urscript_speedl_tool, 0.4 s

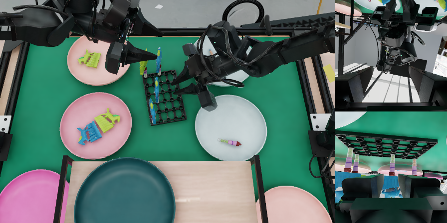R 26 681 361, -85 50 -19, 25 6 -97, 24. L -27 519 385, 95 22 -20, 17 14 97, 67. Camera 749, 0 92 39, 100 0 0

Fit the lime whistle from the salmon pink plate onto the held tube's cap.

speedl(in_tool([0.019, -0.014, -0.028, -0.11, 0.23, -0.31]), a=5) # right
rq_move(177) # right
speedl(in_tool([0.038, 0.023, -0.037, -0.21, 0.17, -0.63]), a=5) # left
rq_move(37) # left
